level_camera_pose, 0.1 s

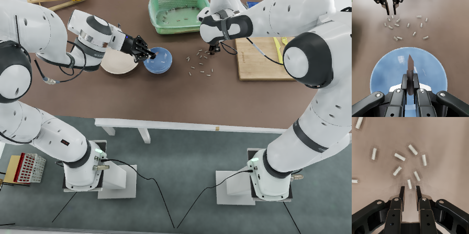R 174 902 701, 0 100 0, -13 0 99, 21. L -105 835 622, 76 65 3, 4 0 -100, 11. Camera 923, 0 93 37, 100 0 0
R543725425500600500487500599021 L474709405576565503504500400011

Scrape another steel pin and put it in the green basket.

R544726425500600500487500599020 L474709405576565503505499400000
